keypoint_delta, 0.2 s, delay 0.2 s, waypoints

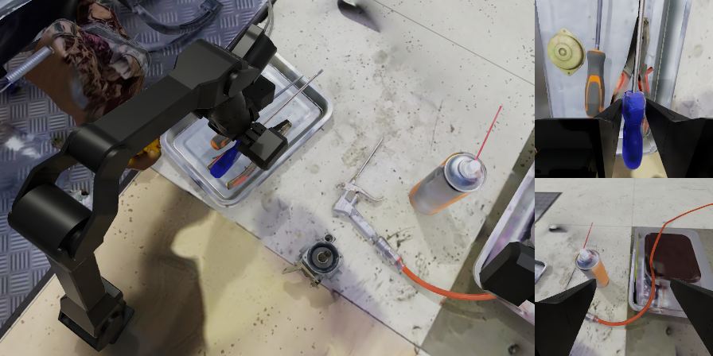R 347 479 44, 37 65 66, 87 2 -49, 86. L -41 683 290, 14 99 1, 74 -10 -66, 22. Camera 749, 0 95 30, 100 0 0

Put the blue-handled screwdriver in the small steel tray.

R499500500501500500502498500 L441496561470505532504496505
